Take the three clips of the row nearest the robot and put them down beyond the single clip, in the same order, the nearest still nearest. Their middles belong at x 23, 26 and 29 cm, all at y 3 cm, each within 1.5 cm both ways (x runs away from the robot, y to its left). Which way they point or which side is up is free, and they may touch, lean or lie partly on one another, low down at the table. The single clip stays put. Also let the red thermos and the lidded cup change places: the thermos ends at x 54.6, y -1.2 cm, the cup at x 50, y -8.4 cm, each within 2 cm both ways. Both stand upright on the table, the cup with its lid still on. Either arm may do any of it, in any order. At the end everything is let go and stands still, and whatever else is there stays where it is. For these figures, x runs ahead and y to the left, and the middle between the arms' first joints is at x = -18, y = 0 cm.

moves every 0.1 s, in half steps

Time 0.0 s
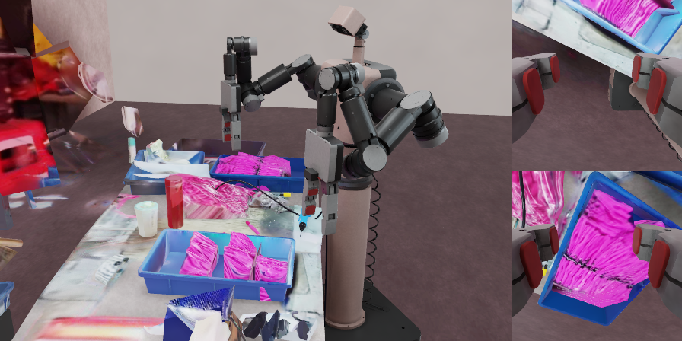C520 R475672798501600499467501594104e489618827 L545669602497600502468497595105e576617587

R489496471498498506500
R479494446496500511500
R471492421492498516500e492482486
R467492409491498520500e493478485
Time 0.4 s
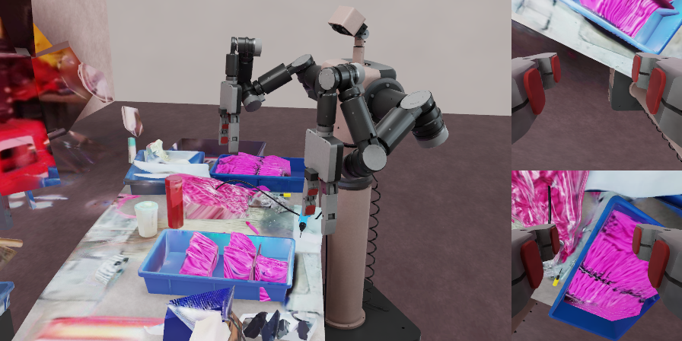C520 R471671783492599494465503594106e488617822 L545669602497600502468497595106e576617587

R465490410494498521500
R465490404492496521500
R465490402491496520500
R465490404492498521500
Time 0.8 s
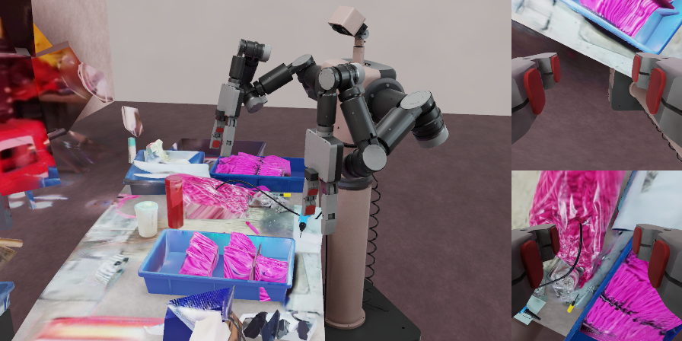C520 R463668762477596487462504592106e488615813 L545669602497600502468497595106e576617587

R465490404492498521500
R465490404491498518500
R464490406489496526500
R464490406486496531500
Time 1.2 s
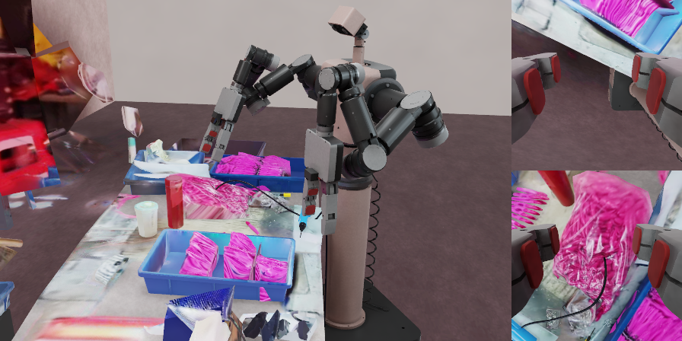C520 R456665740460589478459504591106e490617804 L545669602497600502468497595106e576617587

R467494405486494533500
R465494404484494537500e526558465
R466494407484494537500e545588453
R469496404485494535500
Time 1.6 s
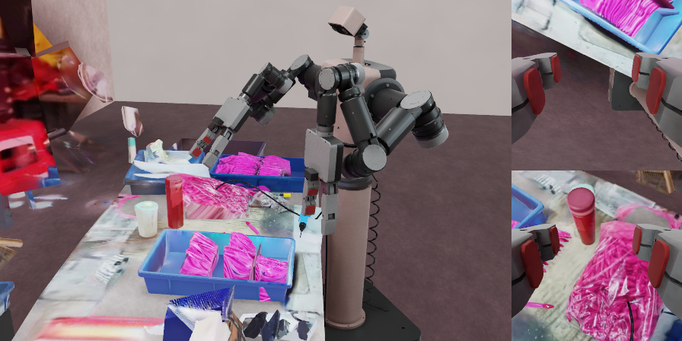C520 R448662718439571464452503588106e496629797 L545669602497600502468497595106e576617587

R475500427488498528500
R486506450489498517500e572582465
R493506478495500507500
R497508501
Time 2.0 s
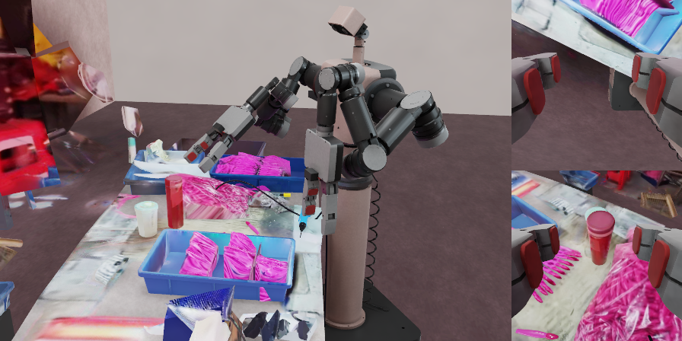C520 R446662707433562459450503586106e508643790 L545669602497600502468497595106e576617587

R495504507
R495504509
R495504509
R499502504
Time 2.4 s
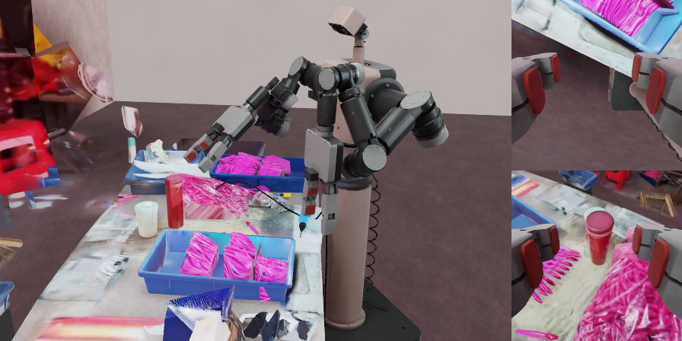C520 R446662708433562459450503587106e508644790 L545669602497600502468497595106e576617587

hold
hold
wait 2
R481524499498494506500
R462548495495488509500
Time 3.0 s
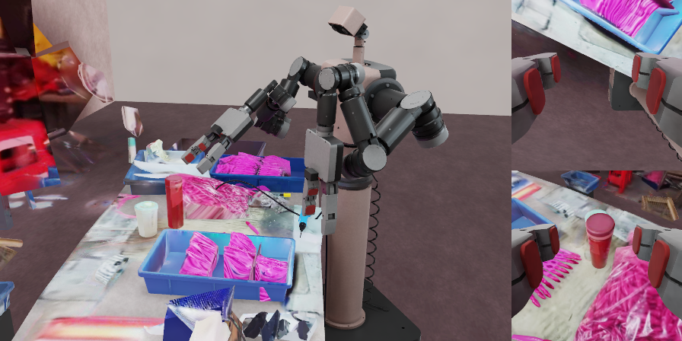C520 R443665707432559456447504585106e508646794 L545669602497600502468497595106e576617587

R453562496497490508500e522554561
R448560490498492506500e532548541
R452556480
R453548478
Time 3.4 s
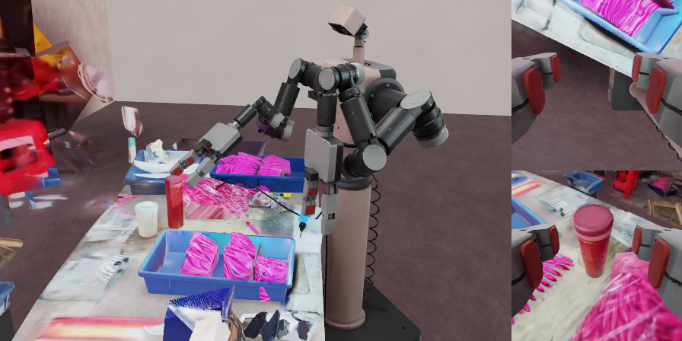C520 R432677704433556452443503582106e512653802 L545669602497600502468497595106e576617587

R458536474e518506481
R464530476e522508476
R484518486498500499460
R496504499500500500460
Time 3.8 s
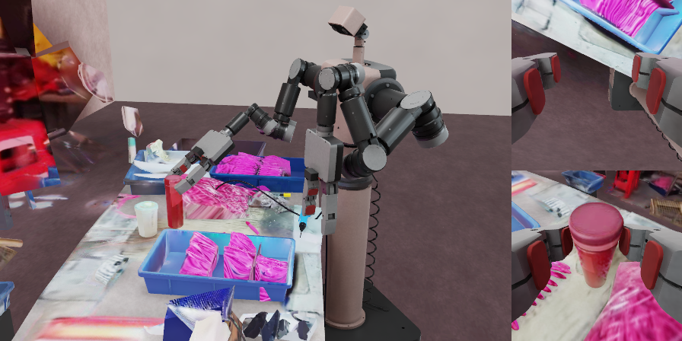C520 R426681699433556452443503582066e514654799 L545669602497600502468497595106e576617587

hold
hold
hold
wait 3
R495504496500500500485
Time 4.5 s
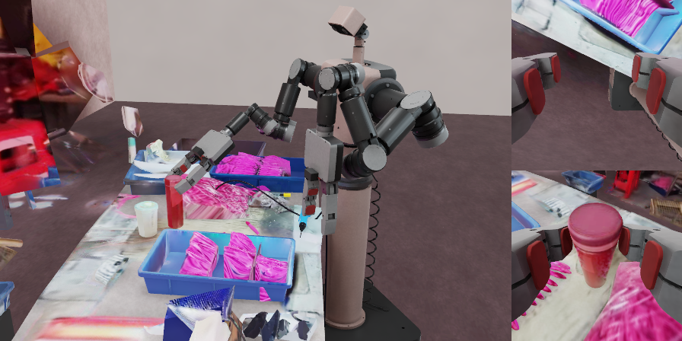C520 R426681699433556452443503582062e514654799 L545669602497600502468497595106e576617587

R492504493500500500485
R488506493500500500487
R486506491500500500492e512502483
R488506493500500500461e515504482
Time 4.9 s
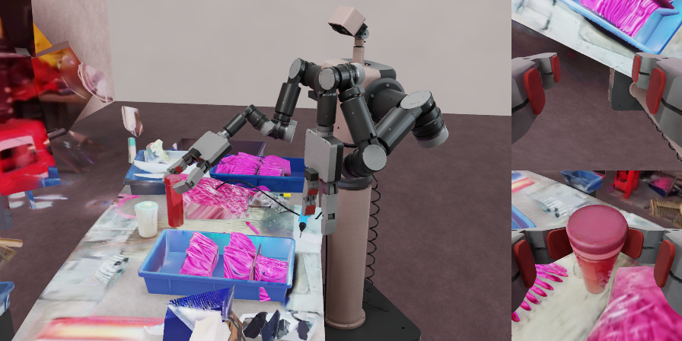C520 R423682698432556452443502582038e514653797 L545669602497600502468497595106e576617587

R493506491498500499472
R495504496500500500472
R498500499500500500472
R498482499
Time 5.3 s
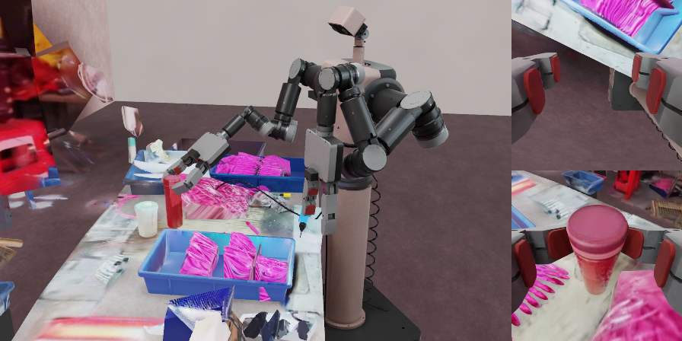C520 R423682697433556452443503582039e515653796 L545669602497600502468497595106e576617587

R500468500
R501464498
R499468497
R499482497e503496486
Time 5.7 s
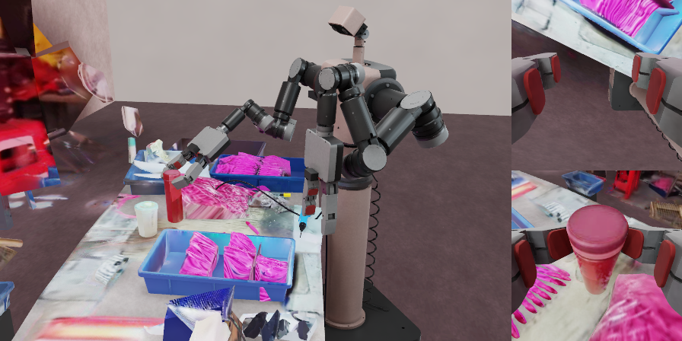C520 R423677697433556452443502582039e513651794 L545669602497600502468497595106e576617587

R500494500e508500490
hold
hold
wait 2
R506498477500498500490
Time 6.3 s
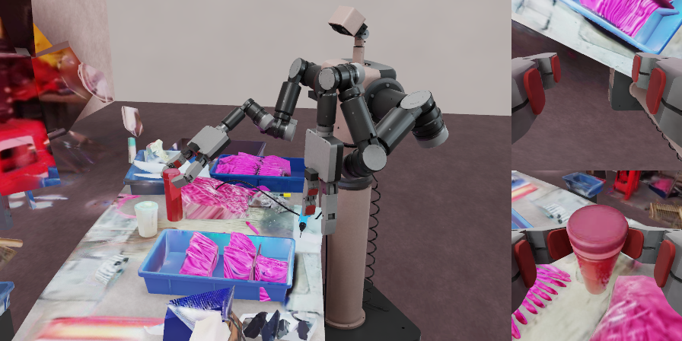C520 R423677697433556452443503582039e514651793 L545669602497600502468497595106e576617587

R513498454500494500490
R514496437500492500490
R512498432500492500490
R506496430500490500490
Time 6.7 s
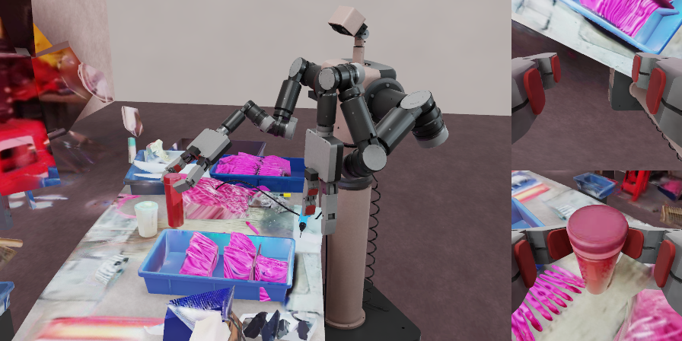C520 R426676684436556448438503579039e513646787 L545669602497600502468497595106e576617587

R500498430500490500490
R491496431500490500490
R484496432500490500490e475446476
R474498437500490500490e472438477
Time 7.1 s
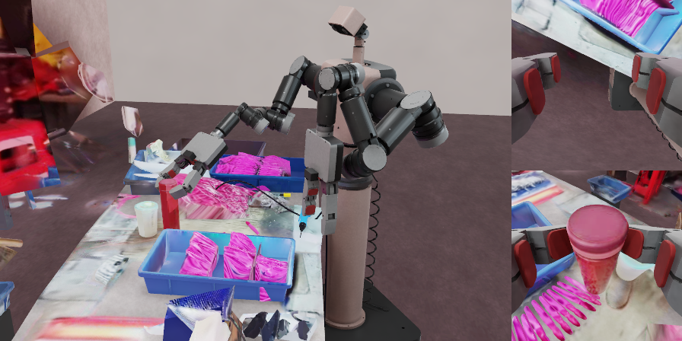C520 R423676669440556443432503574028e510637781 L545669602497600502468497595106e576617587

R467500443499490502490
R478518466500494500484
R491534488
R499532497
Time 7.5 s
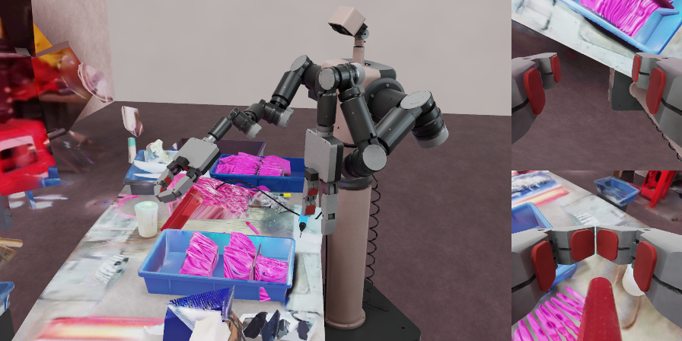C520 R420680663442556441430503571000e508630777 L545669602497600502468497595106e576617587

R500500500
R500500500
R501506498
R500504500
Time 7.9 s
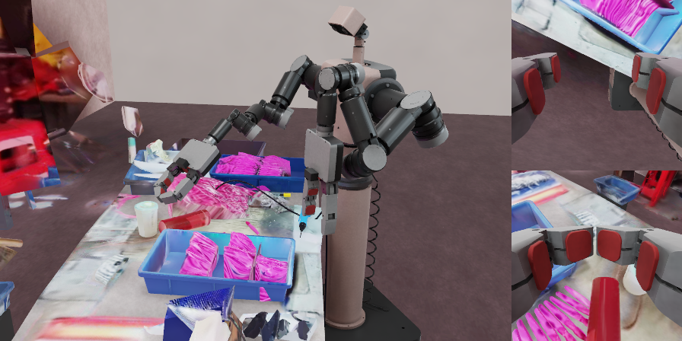C520 R420681663442556441430503571000e509630777 L545669602497600502468497595106e576617587

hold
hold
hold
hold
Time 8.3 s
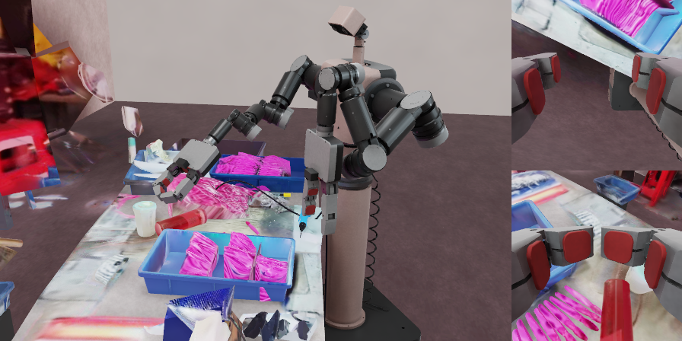C520 R420681663442556441430503571000e509630777 L545669602497600502468497595106e576617587

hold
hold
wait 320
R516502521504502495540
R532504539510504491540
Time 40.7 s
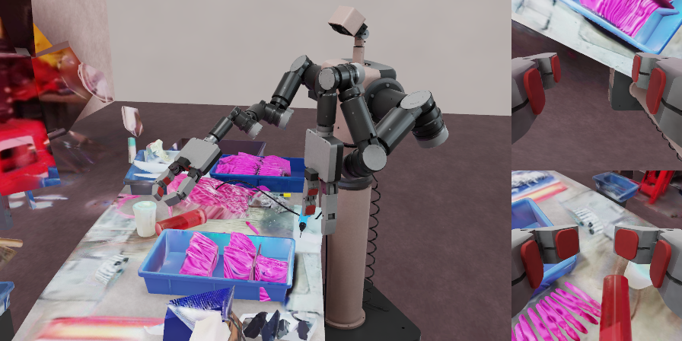C520 R422681666443559443431503572032e509631778 L545669602497600502468497595106e576617587

R546508555514506486540
R553512564514508484540
R550522567515508488540
R545532570518506492532e494512517
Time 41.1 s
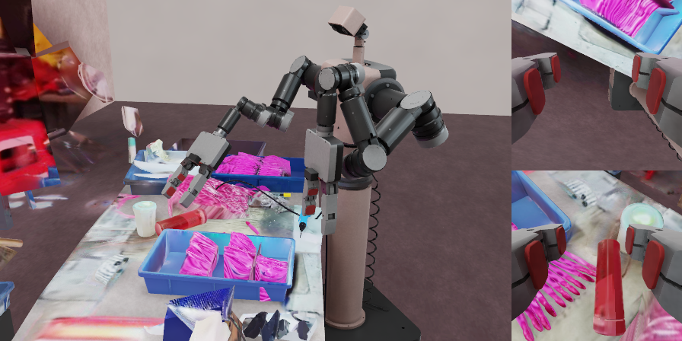C520 R432685680446570453435501576095e509635780 L545669602497600502468497595106e576617587

R539540569520504492516e494510517
R532544569519504494500
R526534550513504494500
R520526537510502495500
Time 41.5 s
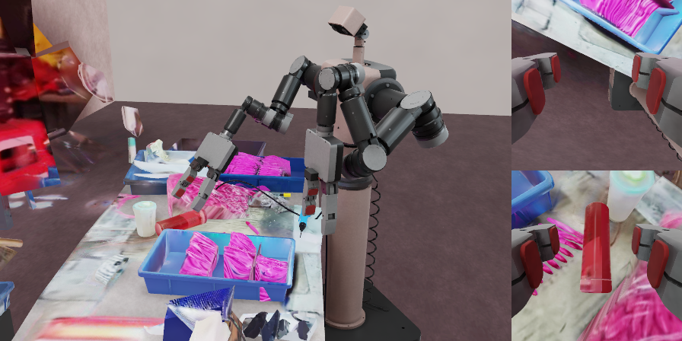C520 R438693692448578464437494578106e509637782 L545669602497600502468497595106e576617587

R510512519
R502504505
hold
hold
R488526487500500500487
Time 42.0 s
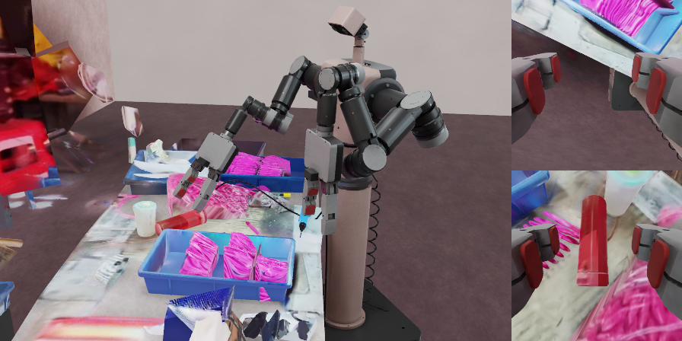C520 R439695693448578465437493578097e509637782 L545669602497600502468497595106e576617587

R475554476500498500487
R470562476
R468558478
R471546481
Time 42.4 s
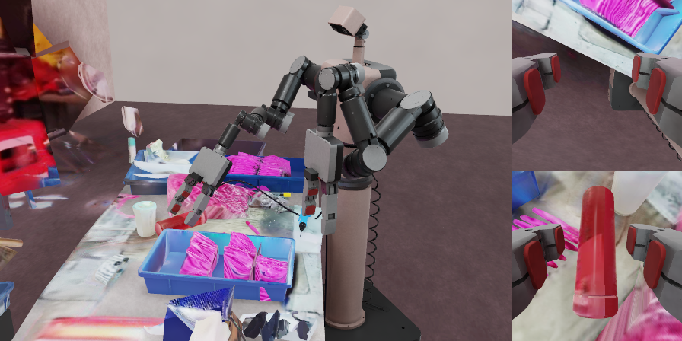C520 R433707688449579465436493577092e510635779 L545669602497600502468497595106e576617587

R475538487
R481528489
R484522492
R493510495500500500475
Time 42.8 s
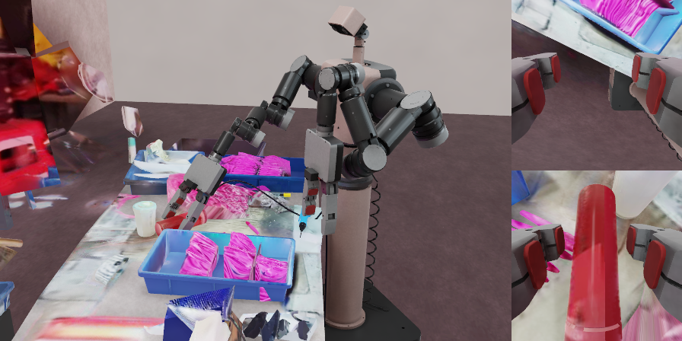C520 R428712685448578465437493577079e510631776 L545669602497600502468497595106e576617587

R497502501500500500474
hold
hold
hold
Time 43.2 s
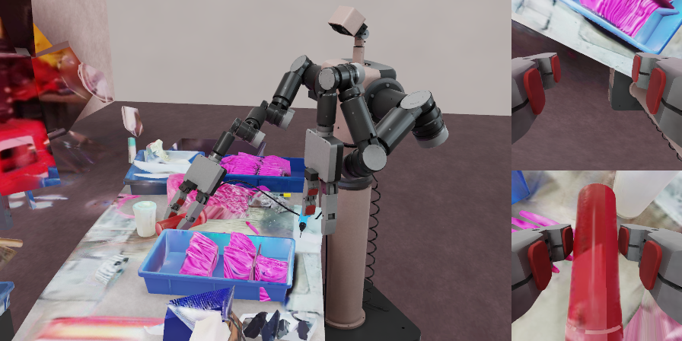C520 R428712685449578464437493577066e510631775 L545669602497600502468497595106e576617587

hold
hold
R501502498500500500485
R499504497500500500485
R496504499500500500487
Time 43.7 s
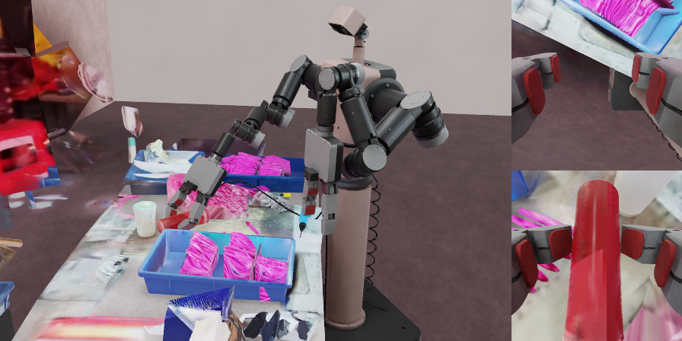C520 R428713685449578465437494577042e510630775 L545669602497600502468497595106e576617587

R496506499500500500493
R497504497500500500464
R496504499500500500474
R498502499500500500475
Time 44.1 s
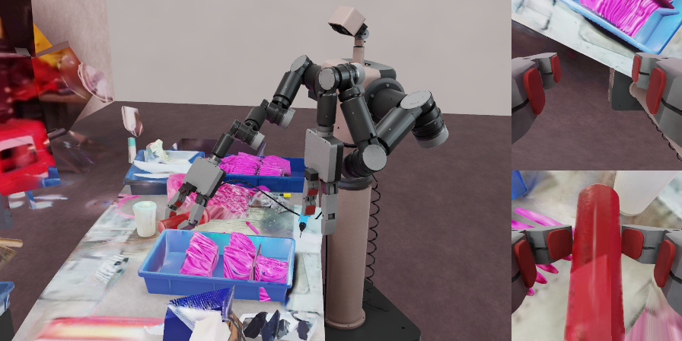C520 R428714685449579465437494577035e510629774 L545669602497600502468497595106e576617587

R500500500500500500475
R503482497500500500475
R504466495
R512456491
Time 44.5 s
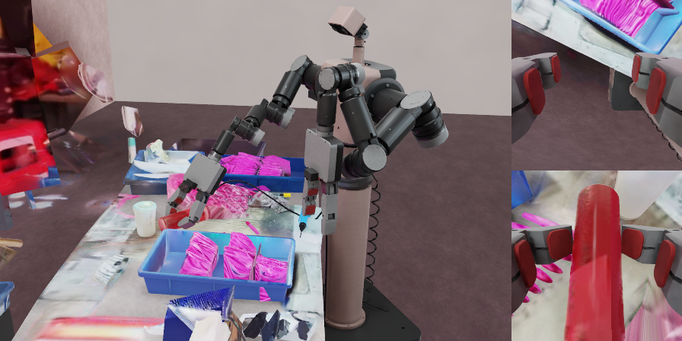C520 R429710684449579465437494577035e510629774 L545669602497600502468497595106e576617587

R520450492
R524454492
R522458491
R513476494
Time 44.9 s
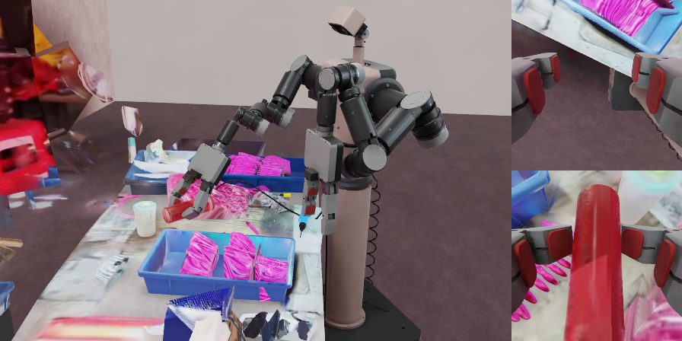C520 R433701684449579465437494577035e510629775 L545669602497600502468497595106e576617587

R504494495
hold
hold
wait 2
R508476507489494496490
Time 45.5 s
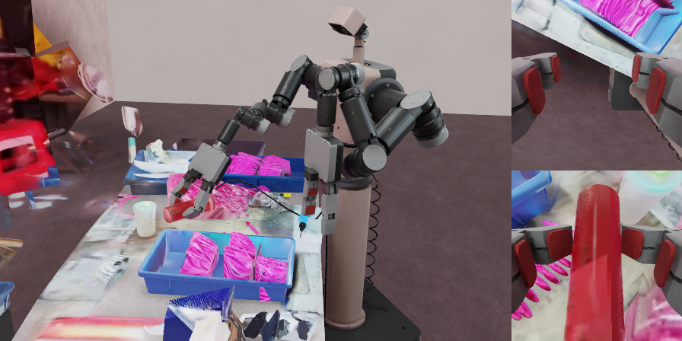C520 R434700683450578463436496577035e509630777 L545669602497600502468497595106e576617587

R515452516476486489490
R518436528464482483490
R521424531457480478490
R510446525466502466490
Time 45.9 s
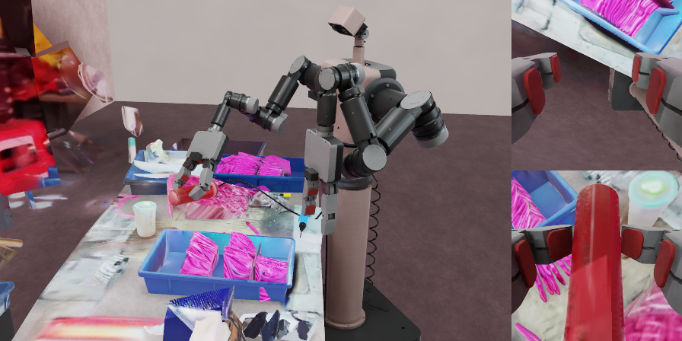C520 R438687688467572439429524567035e503639794 L545669602497600502468497595106e576617587

R500472517477522453490e470468525
R504480508480524450490e470456512
R498478510482524451490
R502480507481524448490
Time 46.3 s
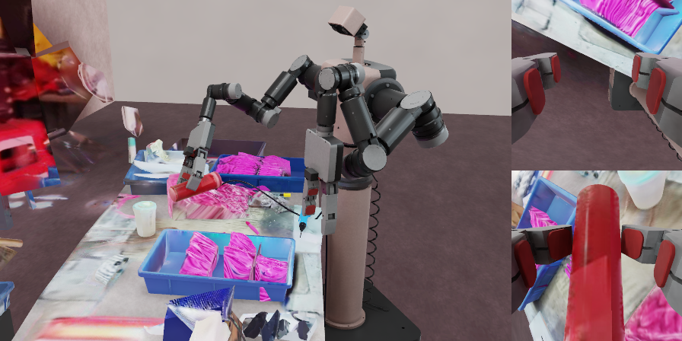C520 R439683690483572432457556571035e498633797 L545669602497600502468497595106e576617587

R502480505480524450490
R504486506480526450490
R507488505481526448490
R511494504482526449490
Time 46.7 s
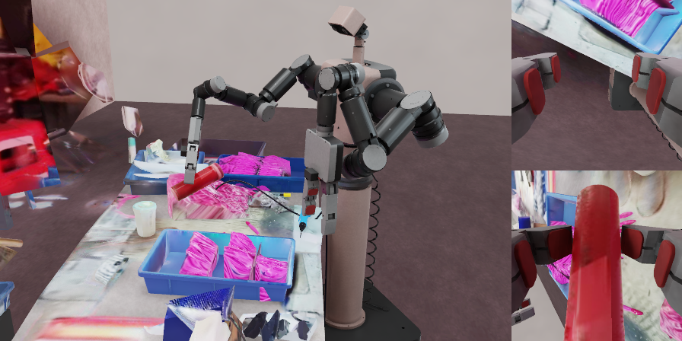C520 R441680691496565424496575566035e496628798 L545669602497600502468497595106e576617587

R514494503484526450490
R522500504490532452490
R525502503496536454490
R534512500499536455490
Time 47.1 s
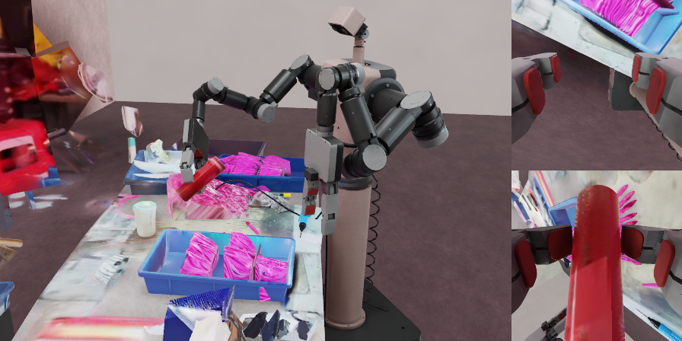C520 R445680692499561421539573556035e499633799 L545669602497600502468497595106e576617587

R537514498499538455490
R539516497499536455490
R542518496499536455490
R542516496499538455490
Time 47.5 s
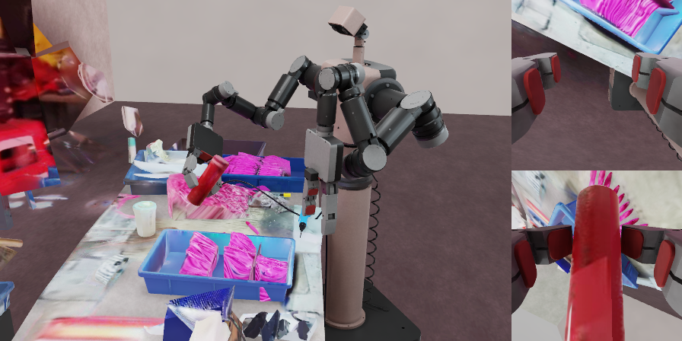C520 R453683692498562421575553540035e507642795 L545669602497600502468497595106e576617587

R543516494497538454490
R543518494497536454490
R542518496499536455490
R533518497500534460490e530524494
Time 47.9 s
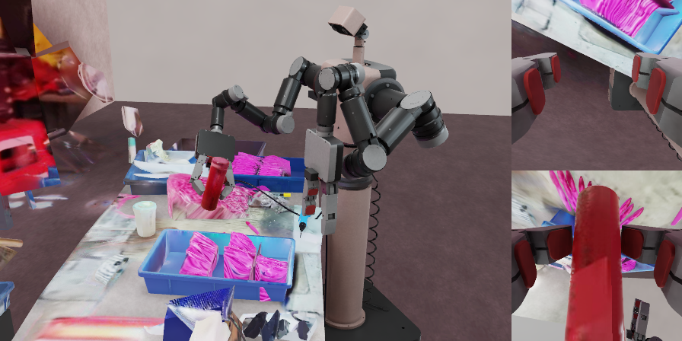C520 R462687691497562422596523515035e516649790 L545669602497600502468497595106e576617587

R525518496498530463490e519522505
R517538500500522472490
R515550499499516478490
R509550499500514483490
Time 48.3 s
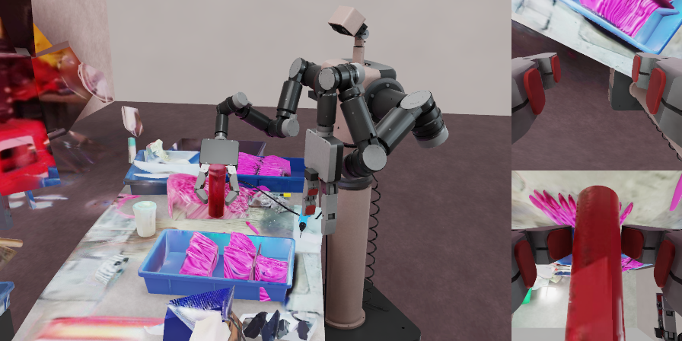C520 R465695691497562422600504499035e520653791 L545669602497600502468497595106e576617587

R503546499499512485490e505516521
R502526501499506491490e496510522
R501510504
hold
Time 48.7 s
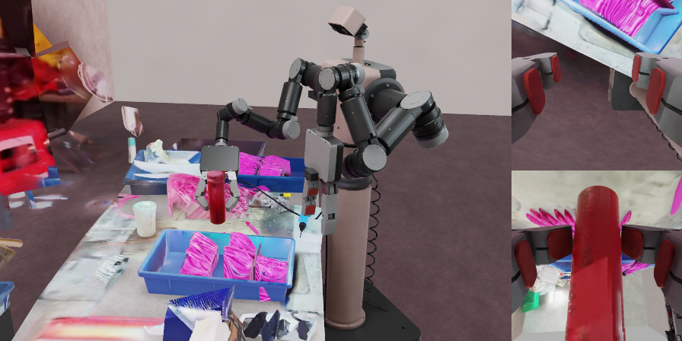C520 R465700692497562422600498495035e521655793 L545669602497600502468497595106e576617587

hold
hold
R501516498
R501530498
R502530501
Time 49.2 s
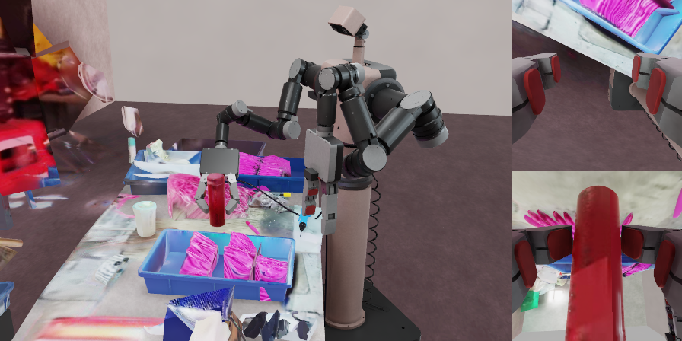C520 R465703691497562422600498495035e522656794 L545669602497600502468497595106e576617587

R502524501
R500518500e494506521
R500514500e492506523
R501510503
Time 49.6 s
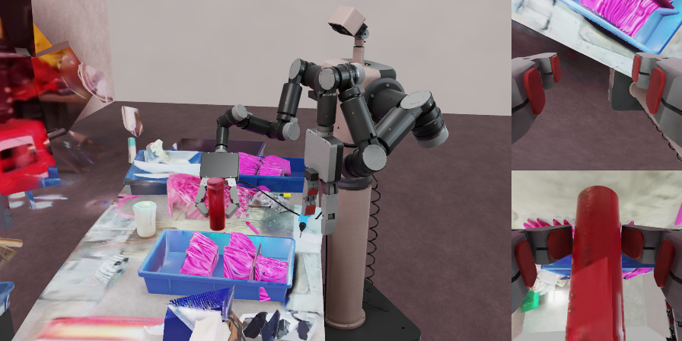C520 R465707691497562422600498495035e521657797 L545669602497600502468497595106e576617587

R501504503
R499500502500500500540
R499500502500500500540
R502500501500500500540
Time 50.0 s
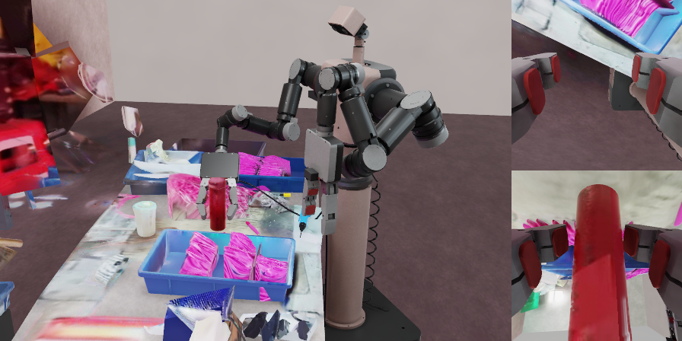C520 R465707691497562422600498495066e521657797 L545669602497600502468497595106e576617587

R502500501501500498540
R500500500501500498540
R500500500500500500515
hold
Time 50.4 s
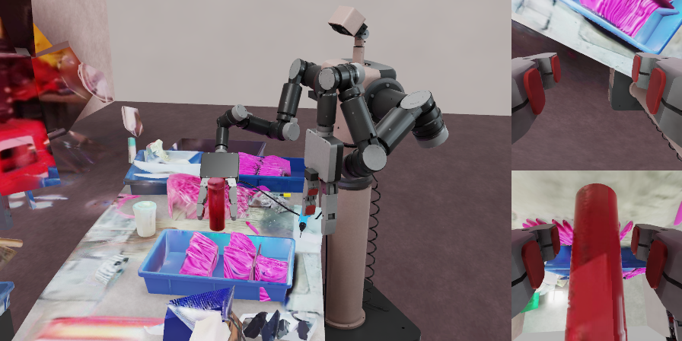C520 R465707691497562422600498495106e521657797 L545669602497600502468497595106e576617587

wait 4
R501468504496502501500
R499434508491504501500
R498412510489504502500
R500402513487504502500
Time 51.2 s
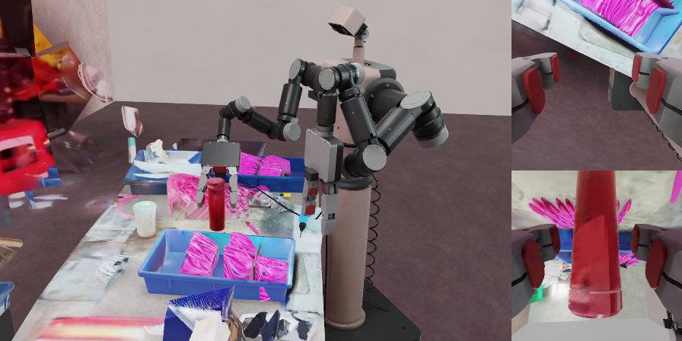C520 R465692693495557418600498493105e522658797 L545669602497600502468497595106e576617587

R500416511487502500500
R501434509491502501500e493500512
R498466506496502501461e496502511
R499492502499500502461
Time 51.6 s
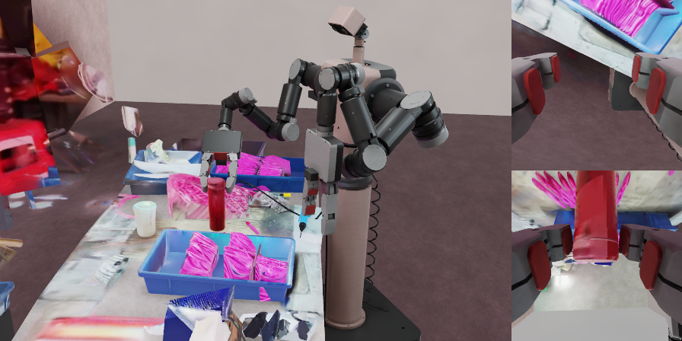C520 R465681694494552415600498492067e521658799 L545669602497600502468497595106e576617587

hold
hold
hold
hold
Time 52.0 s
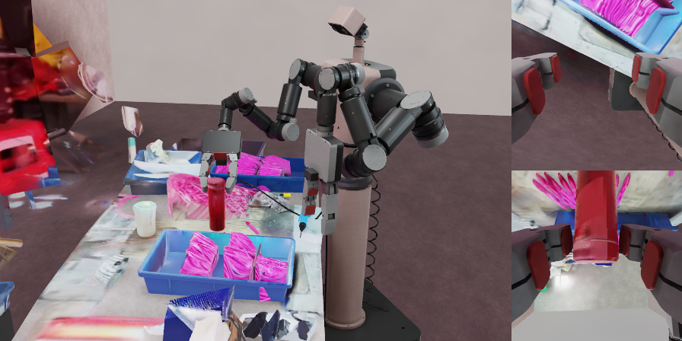C520 R465681694494552415600498492066e521658799 L545669602497600502468497595106e576617587

hold
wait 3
R500504494500500500485
R500506489500500500485
R499506485500500500487
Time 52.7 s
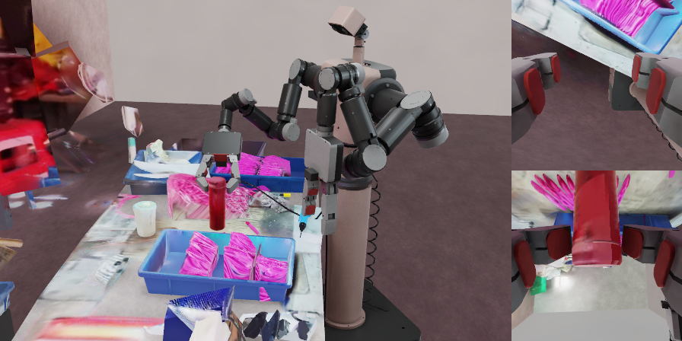C520 R465682693494552415600498492044e521658798 L545669602497600502468497595106e576617587

R498504482500500500492
R499504485500500500462
R500504487500500500472
R500504494500500500472e495500509
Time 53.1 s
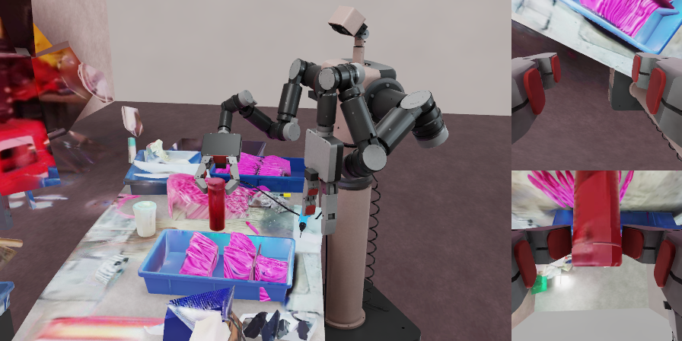C520 R465682690494552415600498491039e521657797 L545669602497600502468497595106e576617587

R501502498500500500472e493502512
R499482502
R500462500
R498458499
